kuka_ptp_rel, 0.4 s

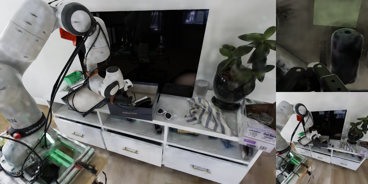R joints -27 46 7 -132 -16 192 -18, 507 -118 31, 24 6 -97, -24 97 0, 52. Camera -148 -642 714, 70 43 -57, 49 -87 -6

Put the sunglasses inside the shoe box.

PTP_REL {A1 -13.62, A2 -9.75, A3 9.04, A4 -2.41, A5 -6.76, A6 -10.52, A7 -5.32}
GRIP(53.0)
